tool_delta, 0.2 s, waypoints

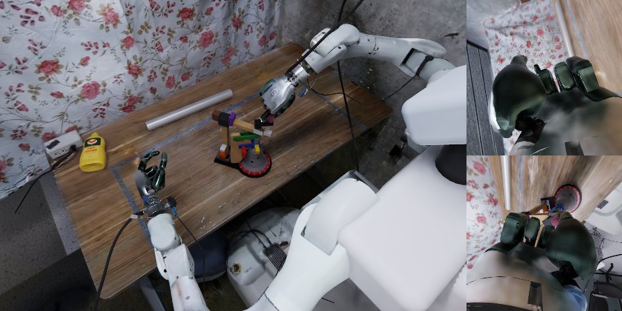R 130 724 689, 0 100 1, 94 0 35, 17, tips 44 -142 241, 43 -170 241, 37 -138 147, 59 -137 142, 72 -143 123. L -240 752 554, 43 -18 88, -78 41 47, 23, tips -32 154 230, -30 187 228, -9 153 138, 12 156 132, 27 165 118. Camera 1002, 0 81 59, 100 0 0

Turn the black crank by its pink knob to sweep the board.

R485494500500500499483 L500500500500500500502t500500500i500499500r500500500
